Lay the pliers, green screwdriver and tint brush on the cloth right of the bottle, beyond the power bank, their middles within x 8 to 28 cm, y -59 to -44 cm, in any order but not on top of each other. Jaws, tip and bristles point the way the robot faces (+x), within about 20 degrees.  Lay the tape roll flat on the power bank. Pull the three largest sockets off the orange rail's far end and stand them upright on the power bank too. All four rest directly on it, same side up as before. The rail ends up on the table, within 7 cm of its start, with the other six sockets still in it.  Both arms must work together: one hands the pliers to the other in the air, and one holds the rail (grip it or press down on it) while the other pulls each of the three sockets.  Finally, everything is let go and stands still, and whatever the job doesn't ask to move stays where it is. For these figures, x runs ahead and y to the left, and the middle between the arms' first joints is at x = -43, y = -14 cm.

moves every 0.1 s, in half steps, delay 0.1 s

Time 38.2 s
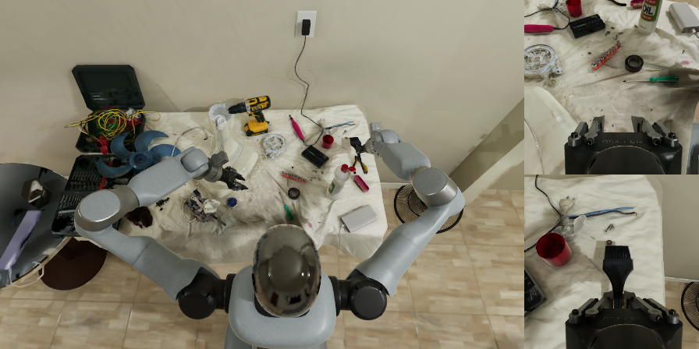C559 R613807462496587548600500508017e623700347 L480790408554582518532500405042e387692330

R566534494
R549542493e487512517
R532548496498502500490e481510523
R514542497
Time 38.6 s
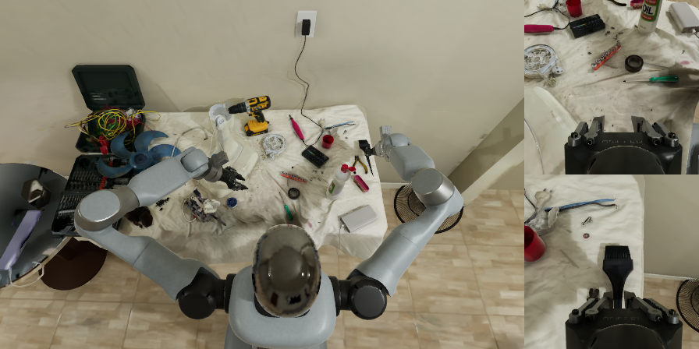C559 R622815462496588547600500507017e622702348 L480790408554582518532500405042e387692330

R506534498
R500518498498498500514
R500508498498498500513
R502502500500500498511
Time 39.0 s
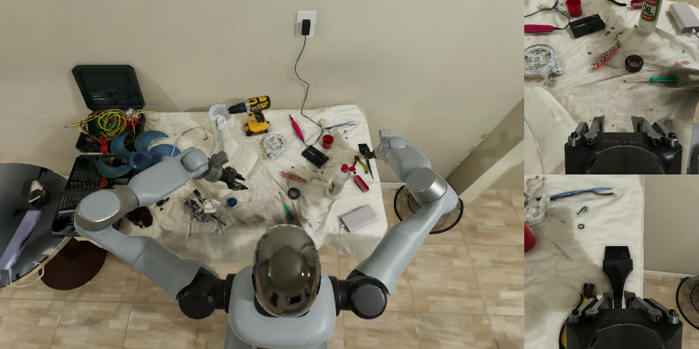C559 R623818462496588547600500507026e621704350 L480790408554582518532500405042e387692330

hold
hold
hold
hold
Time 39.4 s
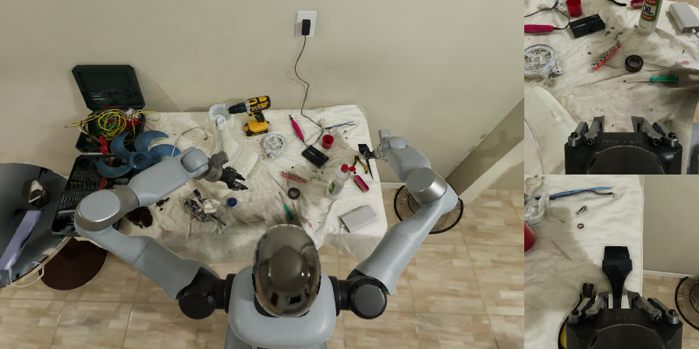C559 R623819461497588546600500507028e620703350 L480790408554582518532500405042e387692330

R500468502
R500438502
R500420504502500500506e487448487
R502428500500500500506e483448489
R502460498
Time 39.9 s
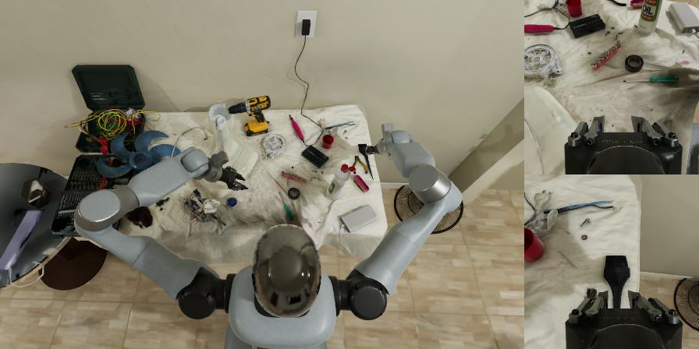C559 R623806461497589546600500507033e620697348 L480790408554582518532500405042e387692330

R500484500
hold
hold
hold
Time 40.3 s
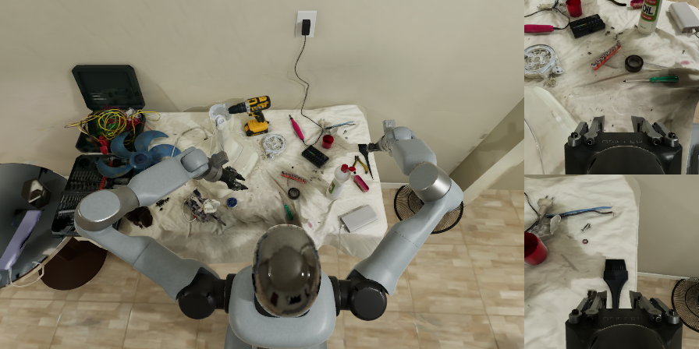C559 R623804461497589546600499507034e618694348 L480790408554582518532500405042e387692330

hold
R474496492498498502500
R449494487496498502500
R431490486494496500500
R425490485494496500500e457462511
R427490485494496500500e451460513
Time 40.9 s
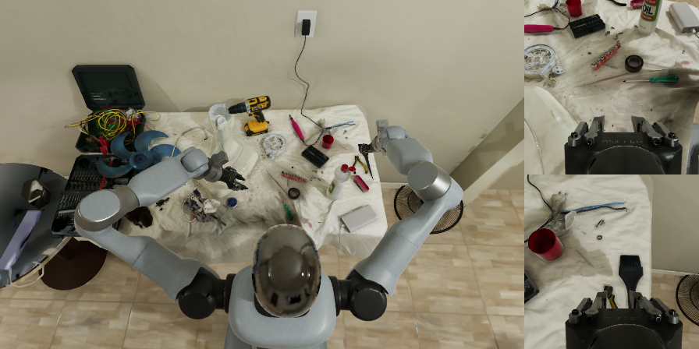C559 R611803459495590543600501508034e615690348 L480790408554582518532500405042e387692330

R435492482494494496500
R435492480494496498500
R431492480494496500500
R429490484494494500500e449468509
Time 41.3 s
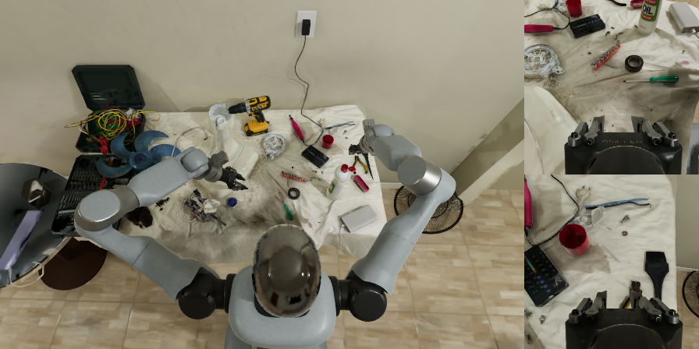C559 R598802455496592539599500511034e607684350 L480790408554582518532500405042e387692330

R429492482494494498500e443468511
R435492480494494496500
R435496478494494498500
R431494478496494500500
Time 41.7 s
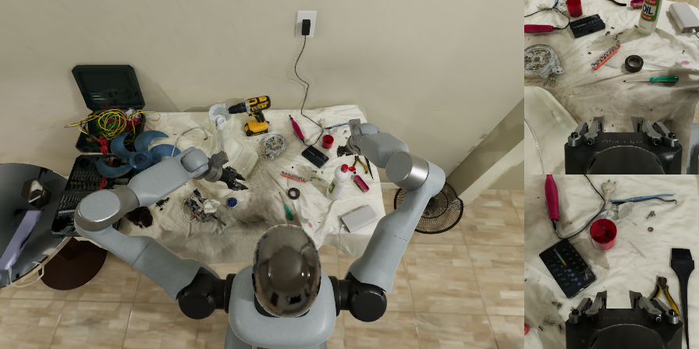C559 R584800451495594534599500514034e599679351 L480790408554582518532500405042e387692330

R429494478496494500500
R431496474496494500500
R432496472494492500500
R434496470496492498500
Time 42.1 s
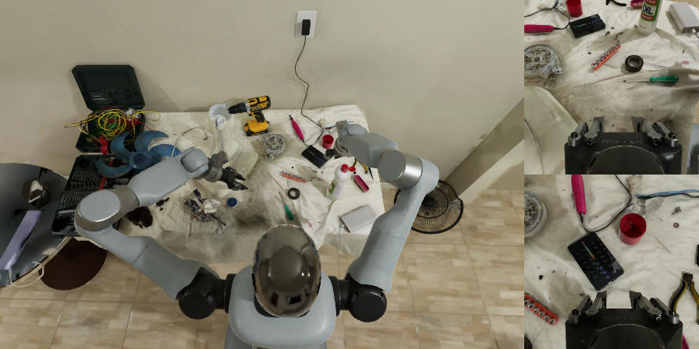C559 R571800445494595531598501518034e594676351 L480790408554582518532500405042e387692330

R434496470496492498500
R434500464496492500500e500496496
R438500462498494500500e510500495
R437502456498494502500
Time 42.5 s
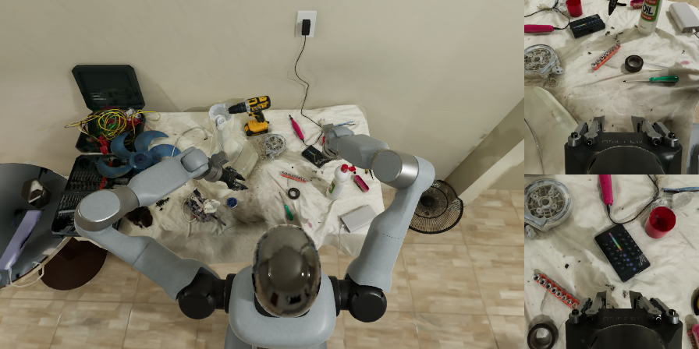C559 R559799439494596528598500522034e591674350 L480790408554582518532500405042e387692330

R439502454498492500500
R445504453498492500500
R447504451500492500500e516502495
R451506447500494500500e528506494
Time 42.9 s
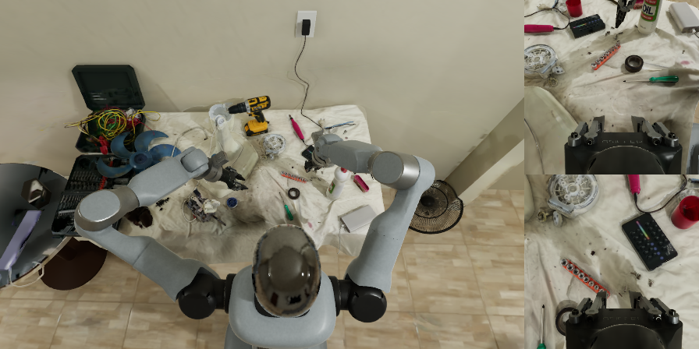C559 R549800430493596527596499527034e591672349 L480790408554582518532500405042e387692330

R447508443500494502500
R454510439500494502500
R458506439502494500500e520502493
R462508438502494500500e530510494
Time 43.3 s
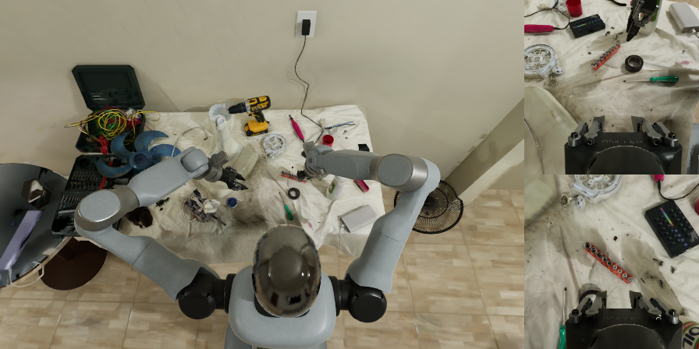C559 R540801419492596528595499530034e594672347 L480790408554582518532500405042e387692330

R460510431502494504500
R466512430
R470510432502496502500
R472510434504494500500e534520498
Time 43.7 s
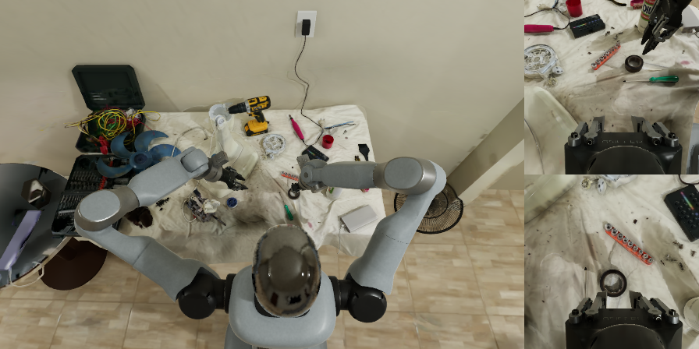C559 R534804406489595529595501532034e598673346 L480790408554582518532500405042e387692330

R476510430504494500500e542528503
R479508453
R484506461
R486506465504500502500
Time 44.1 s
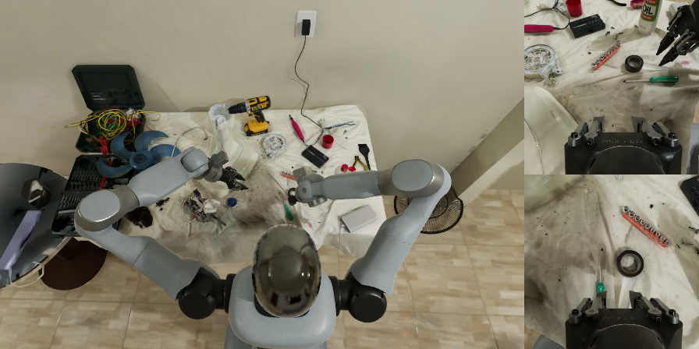C559 R530805396489594531594500534034e602676346 L480790408554582518532500405042e387692330

R484506459e528528506
R490504469e534534508
R487504477500498502500
R489502479
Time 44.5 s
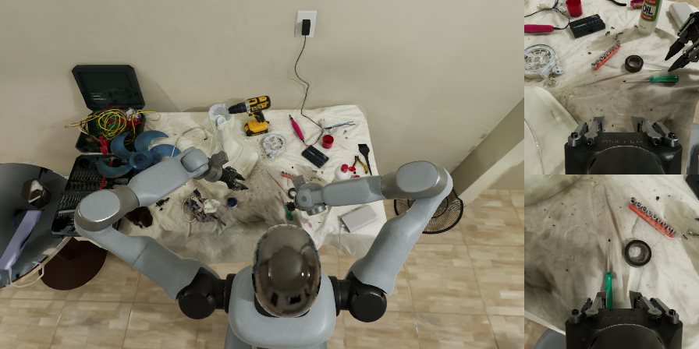C559 R528806390488594532594500535034e606679347 L480790408554582518532500405042e387692330

R493502482502498502500e520524505
R493502484e526530508
R493504486
R493502488
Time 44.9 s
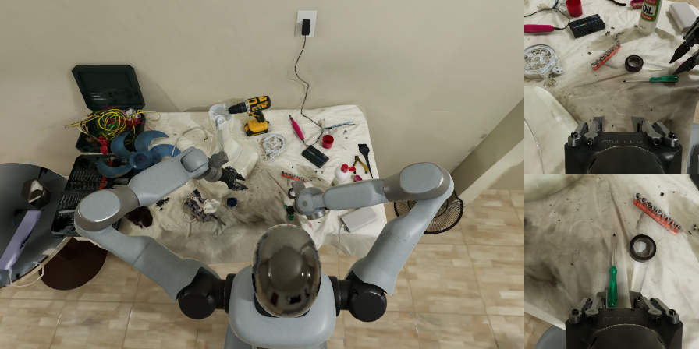C559 R527807386487594532593501536034e608682348 L480790408554582518532500405042e387692330

R495502490
R495502488502500500500e518528507
R495502492e524534507
R494502494
